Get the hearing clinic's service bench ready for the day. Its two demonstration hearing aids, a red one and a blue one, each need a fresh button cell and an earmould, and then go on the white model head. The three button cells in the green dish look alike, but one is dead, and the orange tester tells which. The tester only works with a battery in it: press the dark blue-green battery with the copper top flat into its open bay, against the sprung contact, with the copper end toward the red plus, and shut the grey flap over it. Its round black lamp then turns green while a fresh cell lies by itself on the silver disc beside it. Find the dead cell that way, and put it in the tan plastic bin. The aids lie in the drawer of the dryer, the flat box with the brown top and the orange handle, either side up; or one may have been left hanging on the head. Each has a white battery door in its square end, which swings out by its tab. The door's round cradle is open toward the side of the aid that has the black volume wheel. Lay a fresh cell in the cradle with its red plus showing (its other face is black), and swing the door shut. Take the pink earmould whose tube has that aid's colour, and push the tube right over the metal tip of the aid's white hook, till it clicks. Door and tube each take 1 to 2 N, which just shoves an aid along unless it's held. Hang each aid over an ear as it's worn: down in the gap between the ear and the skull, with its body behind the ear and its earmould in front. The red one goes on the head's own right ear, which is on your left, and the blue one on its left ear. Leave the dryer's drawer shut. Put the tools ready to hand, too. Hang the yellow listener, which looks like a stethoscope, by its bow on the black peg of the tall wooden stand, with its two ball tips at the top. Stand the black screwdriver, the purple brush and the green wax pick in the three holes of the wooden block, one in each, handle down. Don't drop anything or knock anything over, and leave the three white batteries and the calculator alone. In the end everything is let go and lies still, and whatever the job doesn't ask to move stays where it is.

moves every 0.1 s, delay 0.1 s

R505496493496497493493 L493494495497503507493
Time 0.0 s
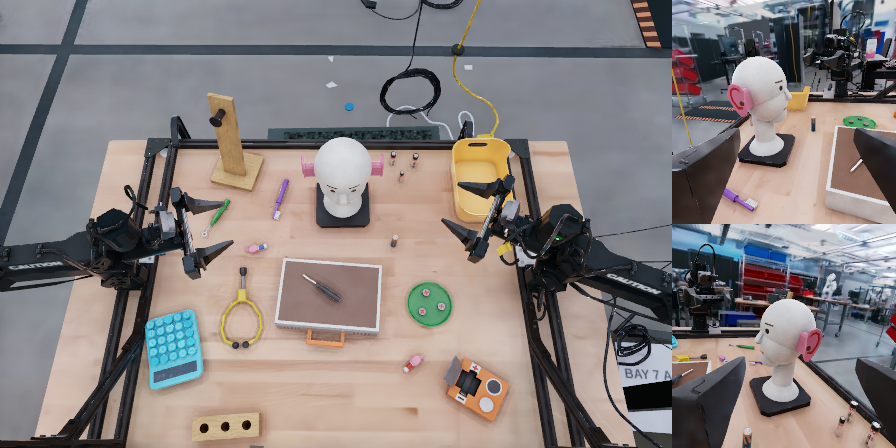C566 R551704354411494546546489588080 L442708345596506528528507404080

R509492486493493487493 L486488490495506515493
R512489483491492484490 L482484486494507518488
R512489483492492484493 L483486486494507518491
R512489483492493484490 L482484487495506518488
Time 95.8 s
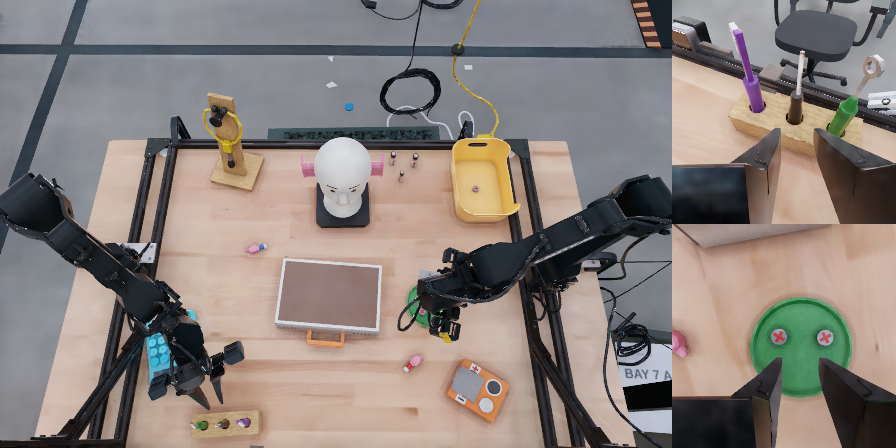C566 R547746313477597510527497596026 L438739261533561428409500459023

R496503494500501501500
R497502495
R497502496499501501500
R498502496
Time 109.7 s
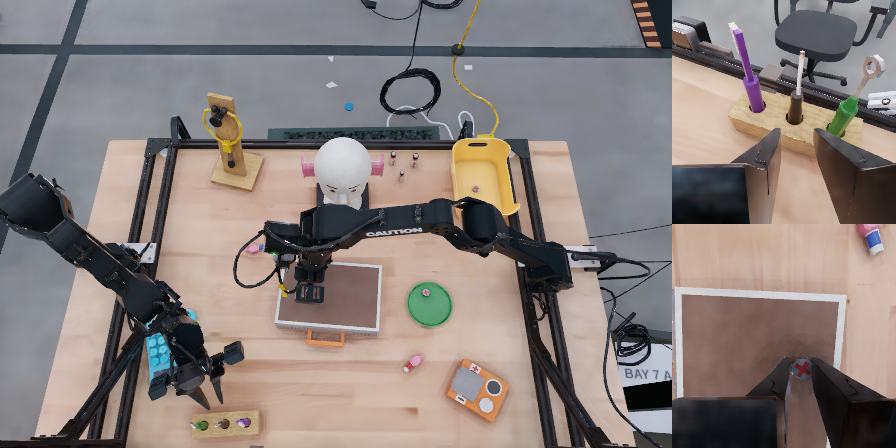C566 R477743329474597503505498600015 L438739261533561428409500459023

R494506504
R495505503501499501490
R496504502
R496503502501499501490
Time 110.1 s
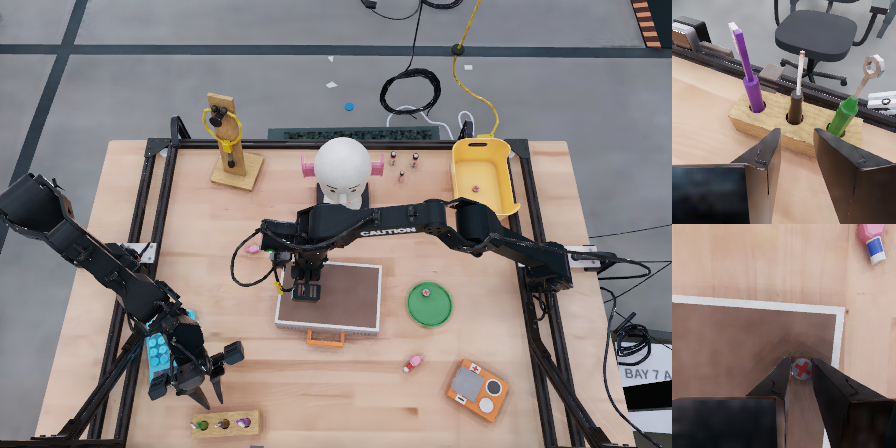C566 R475745330474596503504498600015 L438739261533561428409500459023

R497502502
R498503502
R500504501
R500504500
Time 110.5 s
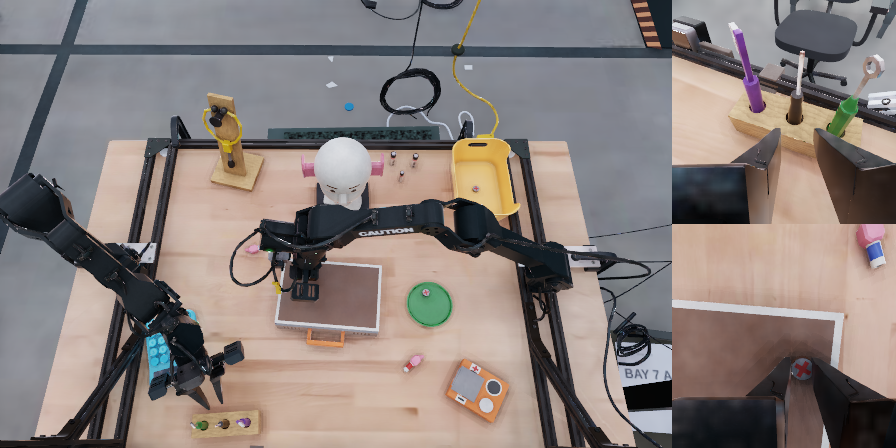C566 R474746331473596503503498600015 L438739261533561428409500459023

R501502500500500500514
R500500500500500500512
R500500500500500500510
hold
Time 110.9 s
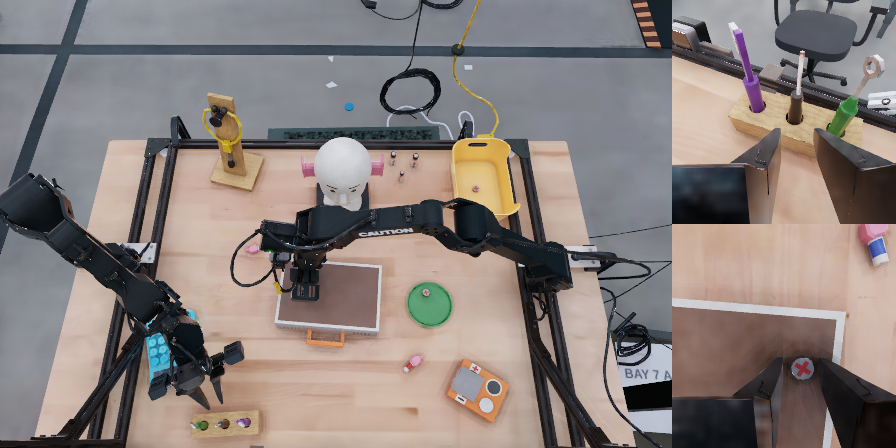C566 R474747331473596503503498600026 L438739261533561428409500459023

hold
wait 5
R506488500 L511497507503494504500
R511475499 L523494515505487507500
R522474497500500502500 L527494518505485508495
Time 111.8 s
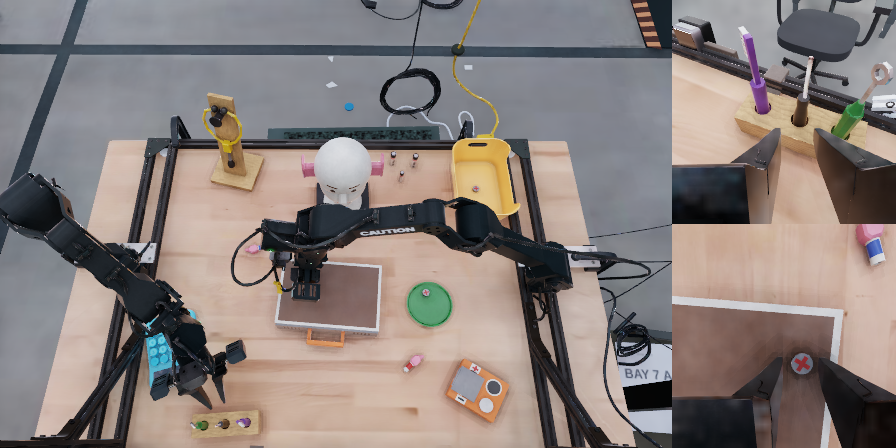C566 R476742331473596503503498600026 L442738264535565433412498452023

R530482497500500504500 L525496517504486507495
R527489497500500505500 L520496512503490506500
R527489497500500505500 L519498512503490506500
R532488496500500505500 L520499513503489506500
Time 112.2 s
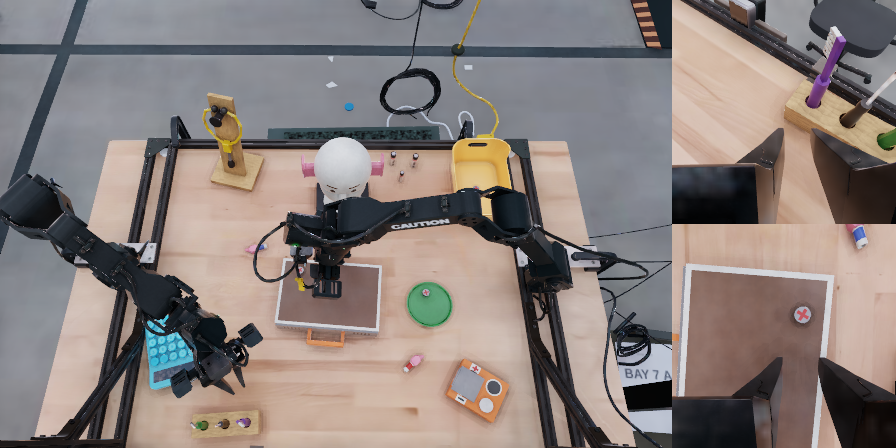C566 R487736330467594503503498600026 L450737269539571442421494439018

R530489496500500505500 L518499513503489505500
R530489496500500505500 L519498513503489505494
R532488496500500505500 L520499513504489506494
R532489496500500505500 L521499513503489505500
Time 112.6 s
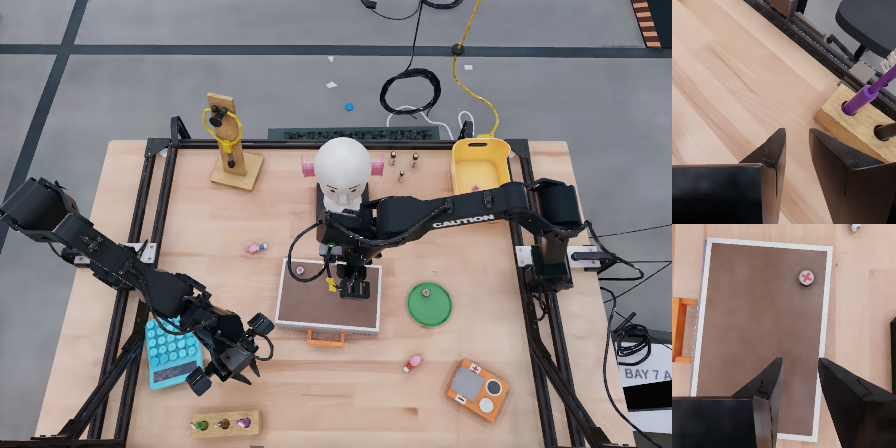C566 R500730328460592503503498600026 L458736274542577452432491427013

R532489496500500506500 L519501513503489505500
R533488496500500506500 L520502514504488505500
R532488496500500505500 L519501513504489505500
R518493497 L523502516504487506500
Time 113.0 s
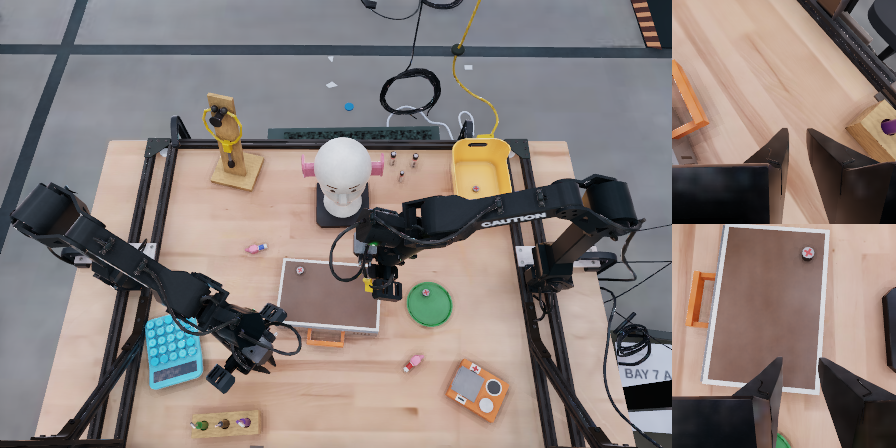C566 R513725327453588503503498600026 L466737280543582463445491417013

R506498500 L528503519504484507500
L531505521505483507495
L530506521505483507495
L527506519504484506500
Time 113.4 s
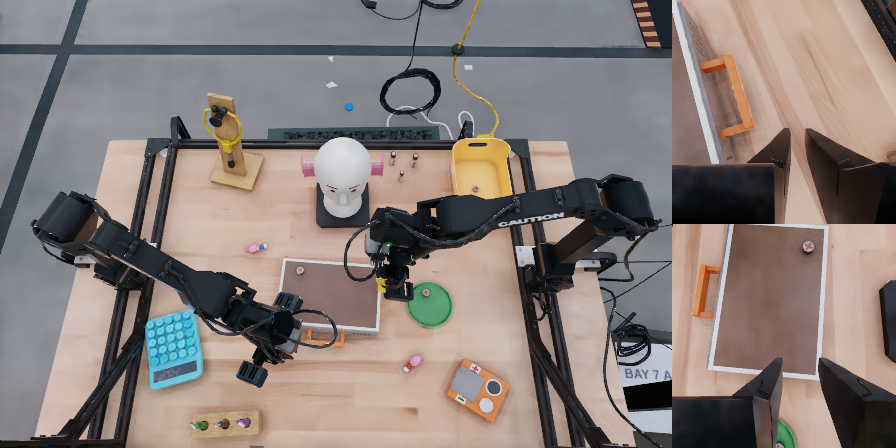C566 R514725326453588503503498600026 L477739287542588478465493406007

L523506516504487505500
L519505513503489504500
L511503508502494502500
L509503506502495502494
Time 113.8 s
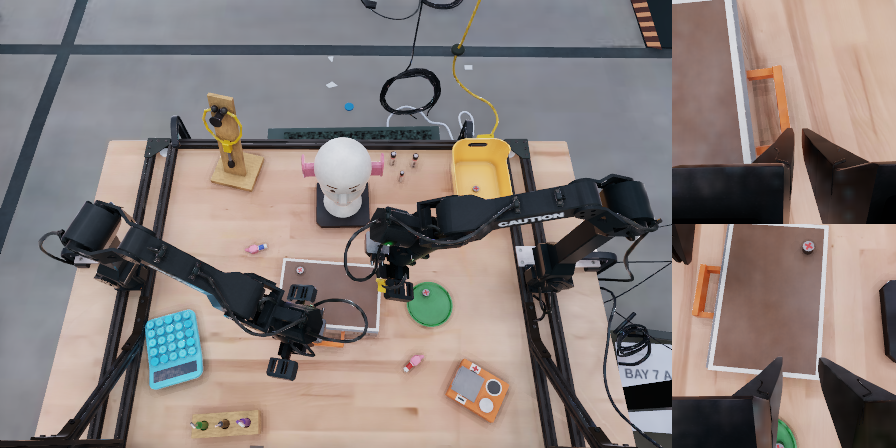C566 R514725326453588503503498600026 L485741293539591488481495402006

L509504506502495502494
L510503506502495502500
L507504506501495502500
L505502504501496501500
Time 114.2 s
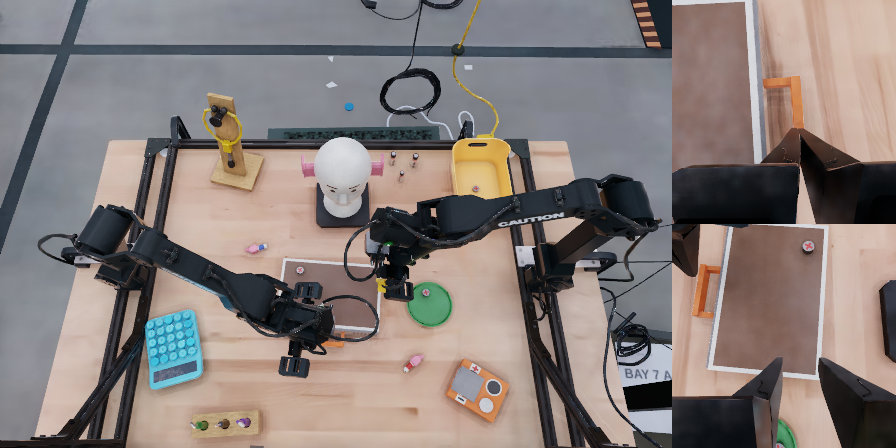C566 R514725326453588503503498600026 L488742295537592493487498401000

L505502503
L505501503501498501500
L504502503501498502500
L504501504501497501500
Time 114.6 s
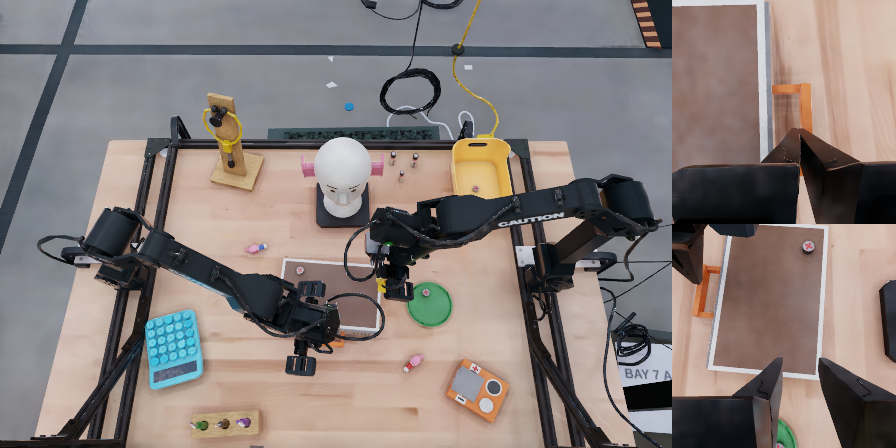C566 R514725326453588503503498600026 L490743296536593495490499401000

L503502503
L502501502
hold
hold
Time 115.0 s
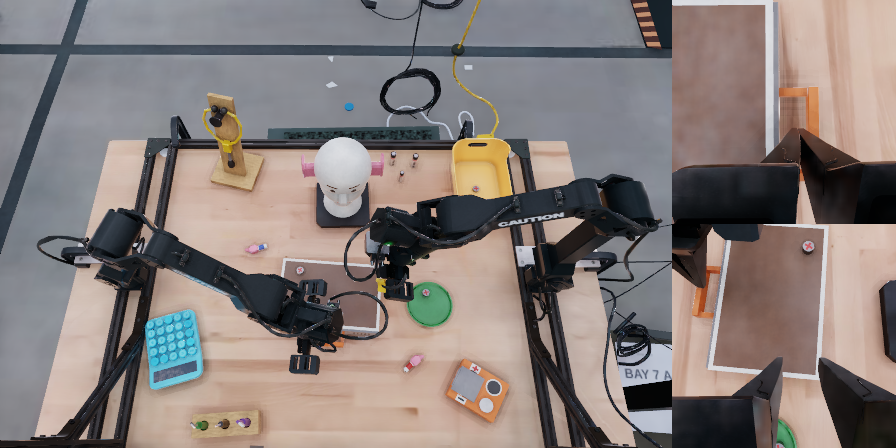C566 R514725326453588503503498600026 L491743297536593496492499400000

hold
L502508500
L503516500
L502518500
L501516500
L499509493
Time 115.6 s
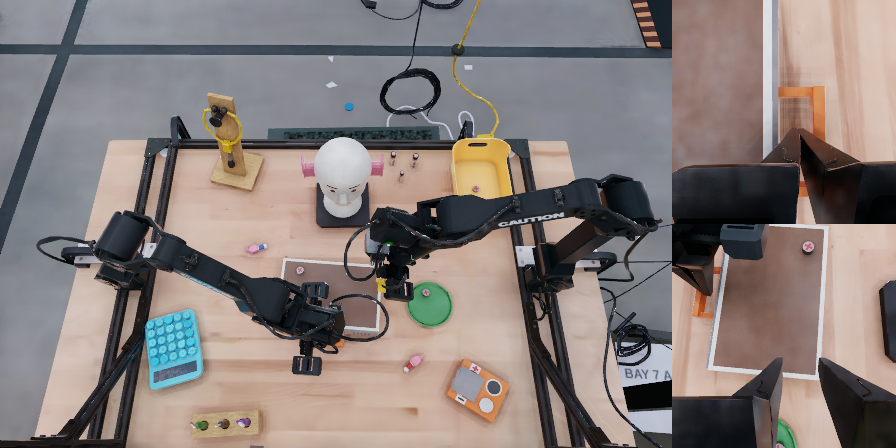C566 R514725326453588503503498600026 L492748297536593496492499400000

L498503486499499500500
L498499477
L498500472
L497500466
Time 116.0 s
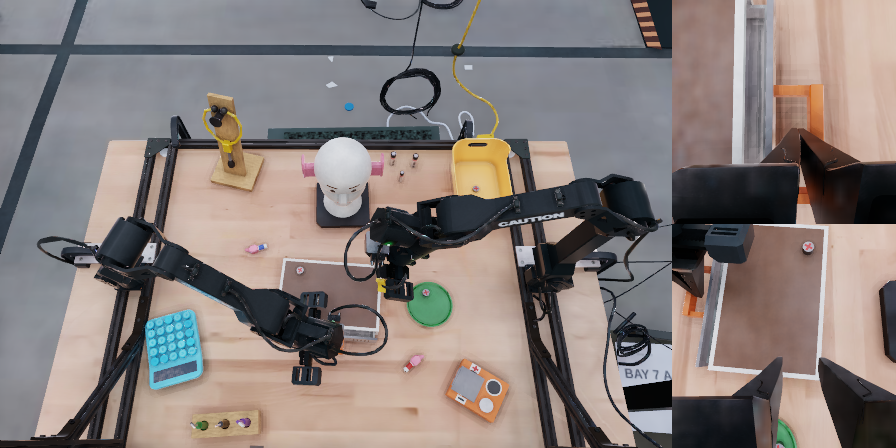C566 R514725326453588503503498600026 L491750289537593496493499400000

L497500464
L498499477
L498500478
L498500473
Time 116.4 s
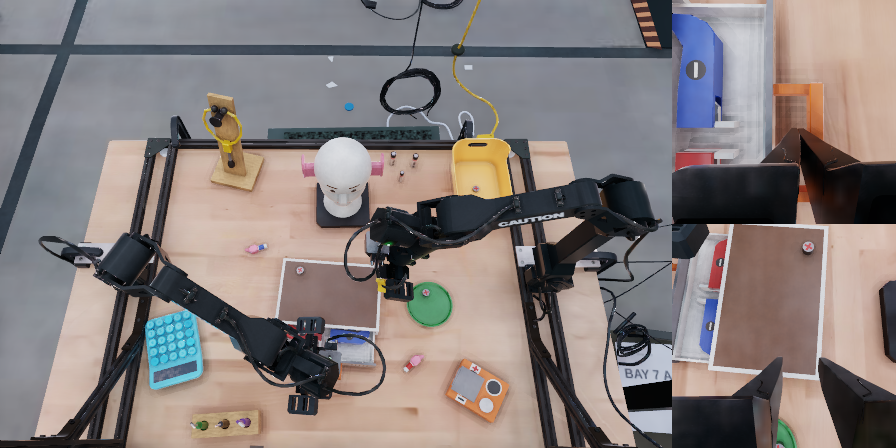C566 R514725326453588503503498600026 L490750279537593497493499400000

L497499465
L497499467
L498499473
L498499478
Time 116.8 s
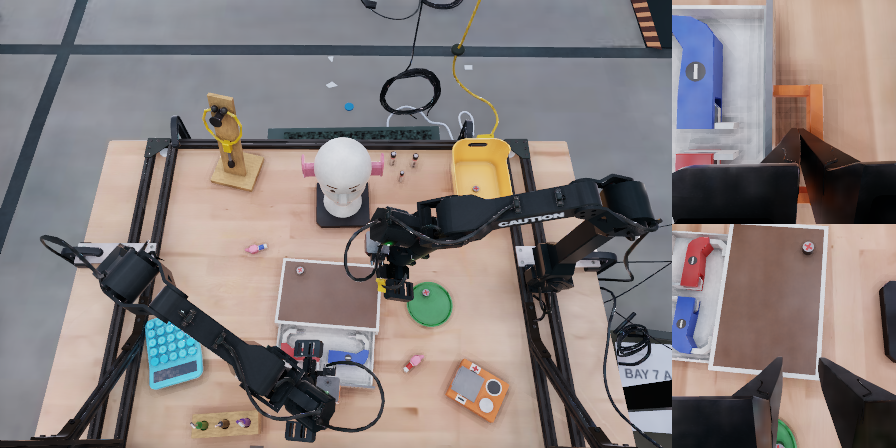C566 R514725326453588503503498600026 L489750266537593497492499400000

L499499490
L500499499
L499489504
L497478503
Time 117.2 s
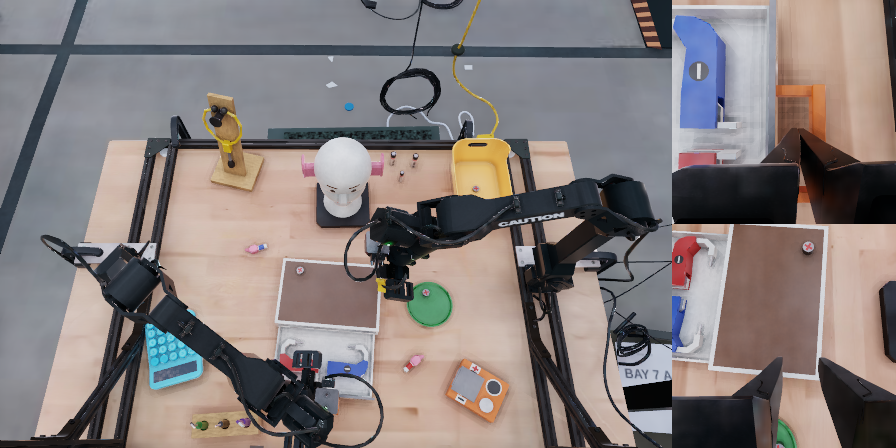C566 R514725326453588503503498600026 L489749264537593497493500400000

L489473510499500499514
L482474517499500497511
L477480521500500496520
L479483520500500496512
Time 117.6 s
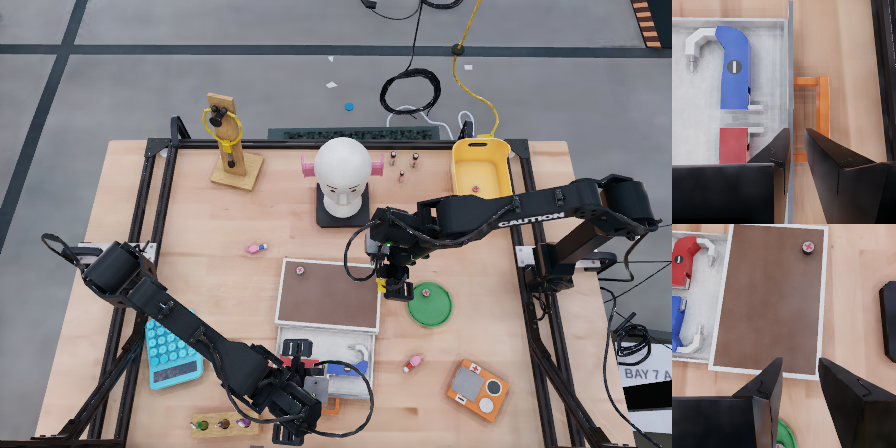C566 R514725326453588503503498600026 L483738269540592496493499400014

L483486517500500497508
L486489513500500498515
L489492510500500498514
L491493508500500498508
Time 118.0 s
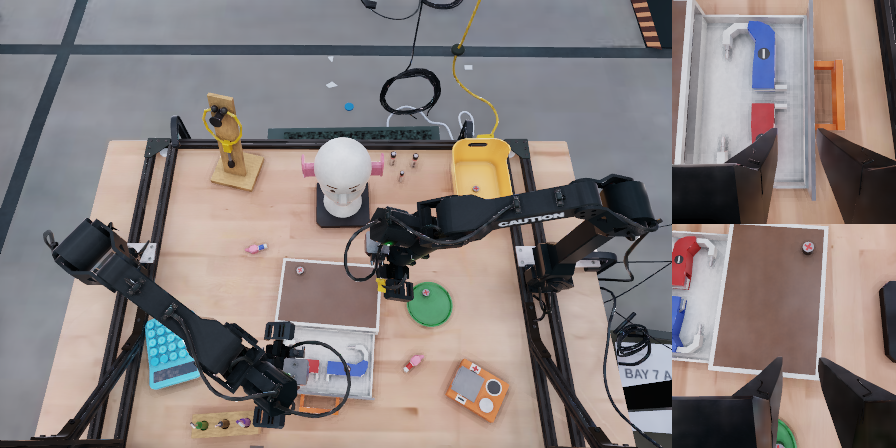C566 R514725326453588503503498600026 L477733275543590496493499400034

L493494508
L494495506
L495496505
L496497504
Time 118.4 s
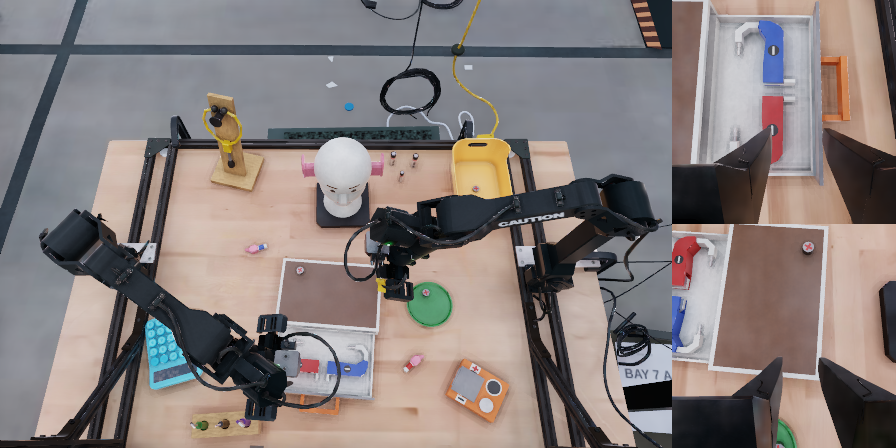C566 R514725326453588503503498600026 L475731277544590496493499400035

L497498504500500499500
L496498503
L497498503
L497498503
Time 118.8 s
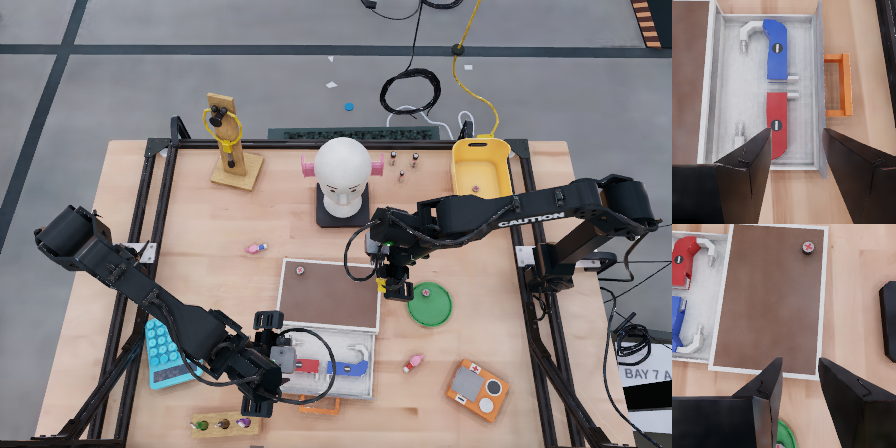C566 R514725326453588503503498600026 L473730278545589496493499400035

L498499502
hold
hold
hold
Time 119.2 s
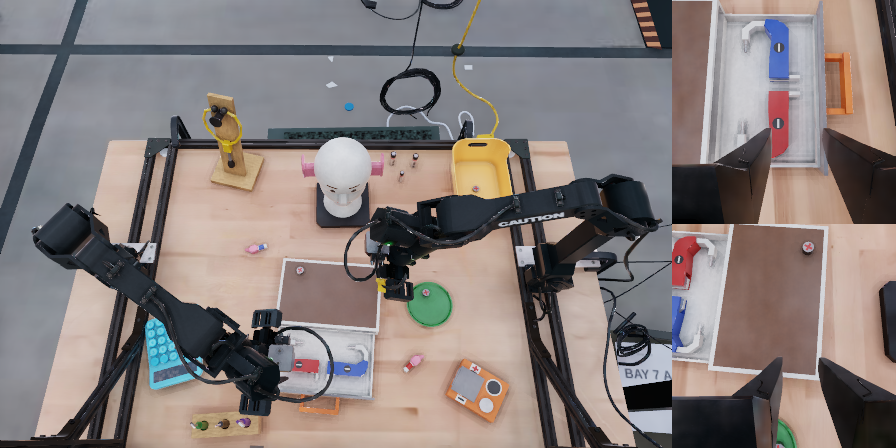C566 R514725326453588503503498600026 L473730278545589496493499400035

R500497485501501502511
R500494470502501504511
R500493464503502505507
R500499466502502506512
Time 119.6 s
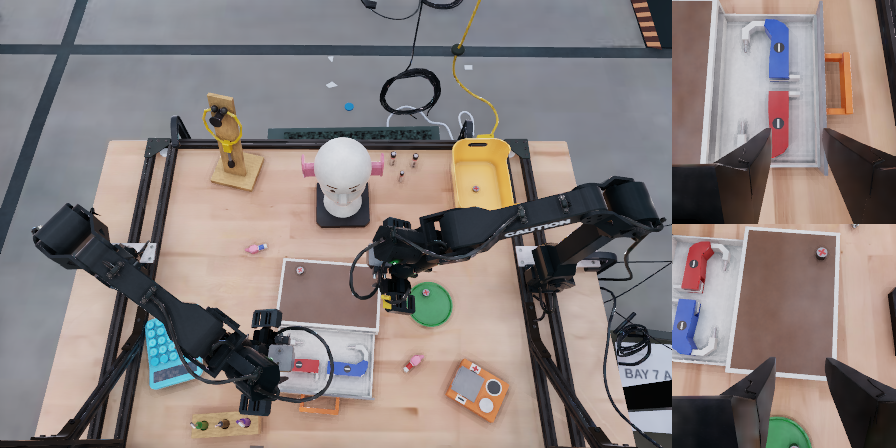C566 R514723317449586506504496600036 L473730278545589496493499400035

R500505465502502507511
R500508466501502506507
R500512467501501506511
R499517469500501507510
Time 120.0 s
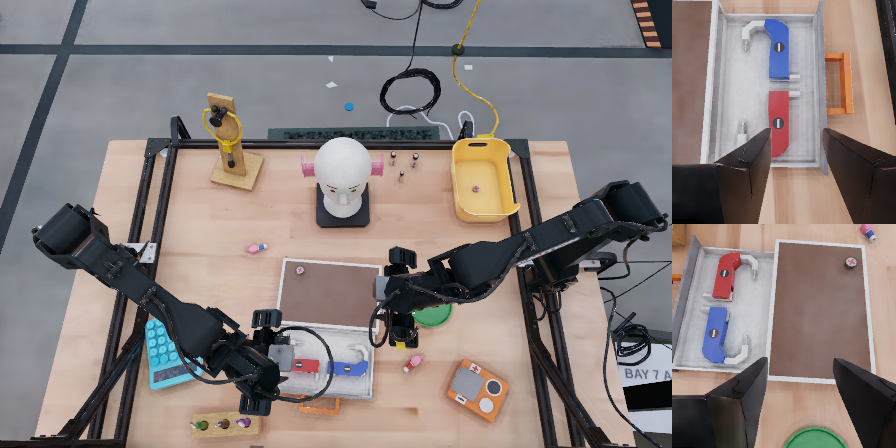C566 R514726304442581509507494600051 L473730278545589496493499400035

R500518472500501506506
R500519474499501506511
R500523475499501506511
R500523477499501505507
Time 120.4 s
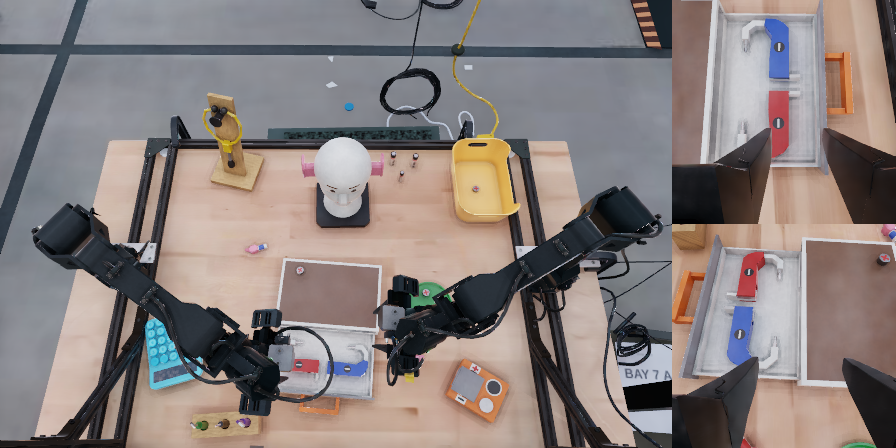C566 R514734293435575509508495600067 L473730278545589496493499400035

R500515486499501503500
R500512489499501503511
R500513489499501503511
R500514489499500502507
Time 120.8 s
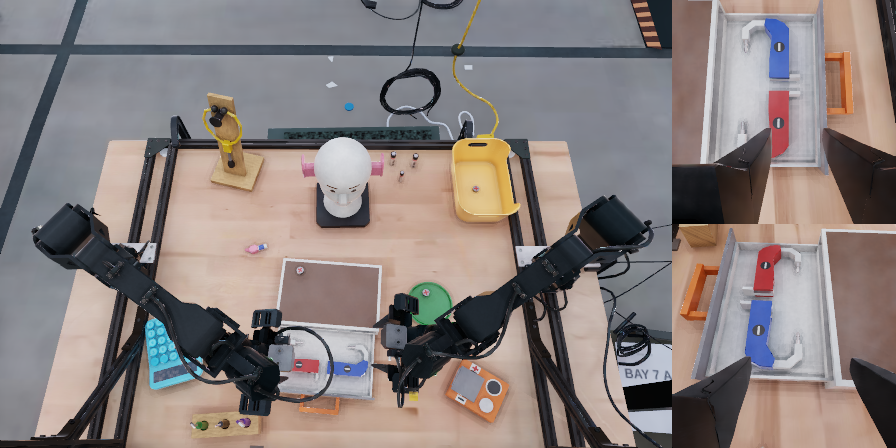C566 R514739287431572509510497600077 L473730278545589496493499400035

R500511493499500502500
R500508494
R500507495499500501500
R500505495
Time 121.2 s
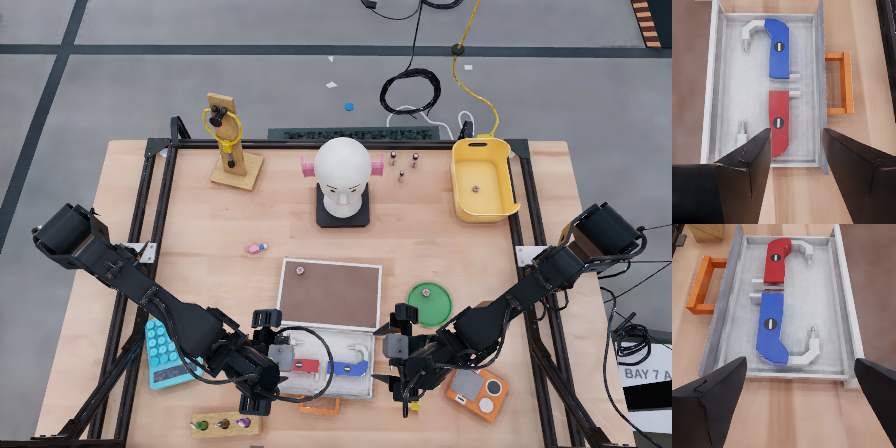C566 R514743284430571508509498600078 L473730278545589496493499400035

R500505496500501501500
R500505496
R500504497500500501500
R499503497
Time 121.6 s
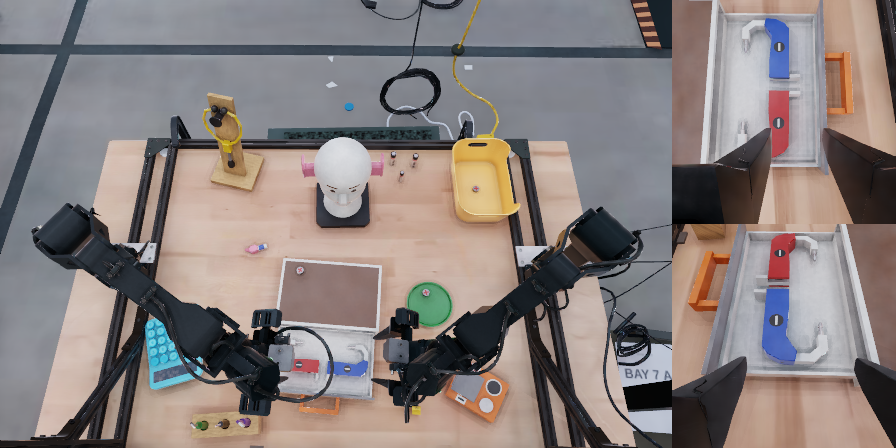C566 R514744283429570508510499599078 L473730278545589496493499400035

R500503498
R500502499
hold
hold
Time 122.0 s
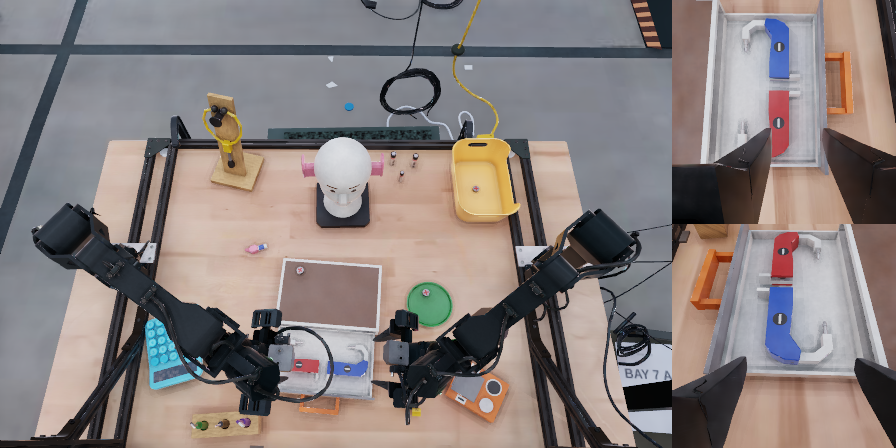C566 R514745282429570508510499599078 L473730278545589496493499400035

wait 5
R494507501499500501500
R488511501
R488513502
R493507501
R495506500
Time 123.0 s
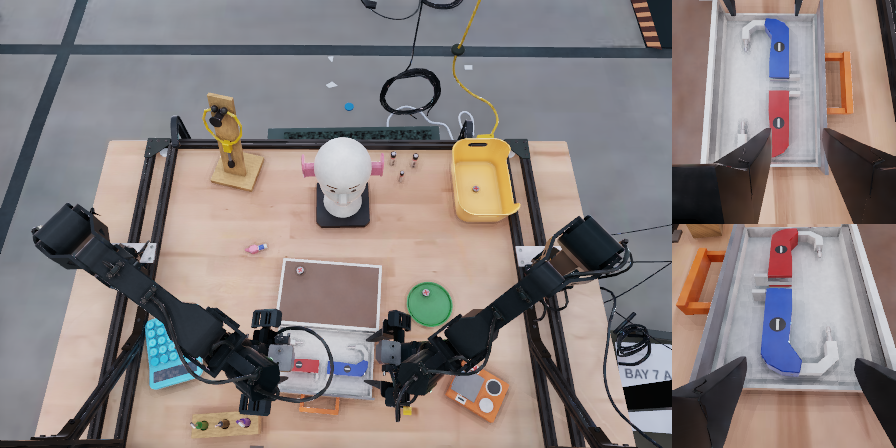C566 R510749283428569508511500599078 L473730278545589496493499400035

R494505500
R493506501
R494504500
R496504500
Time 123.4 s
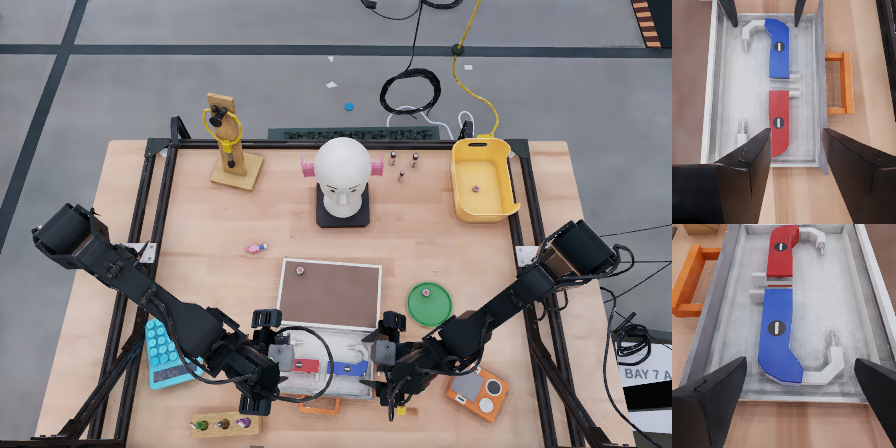C566 R508751283428569508510500599078 L473730278545589496493499400035

R496504500
R498503500
R498502500
R497503500
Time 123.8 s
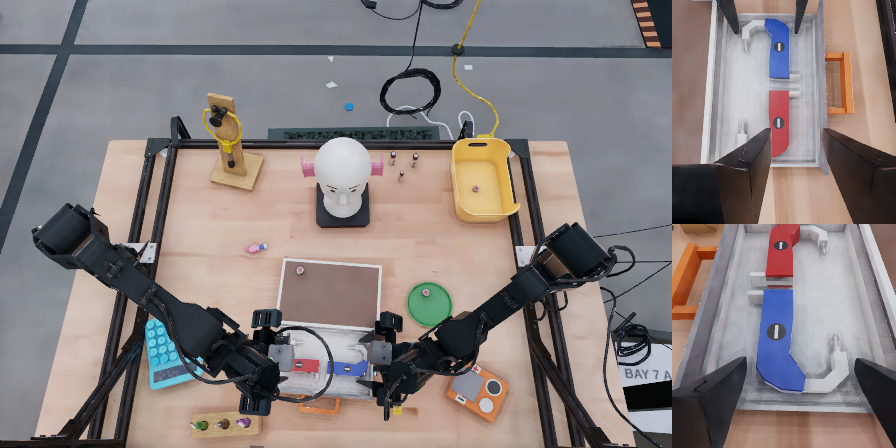C566 R507753283428569508510500599078 L473730278545589496493499400035

R497503500
R498501500500501500460
R500500499500501500460
R500500500500500500460
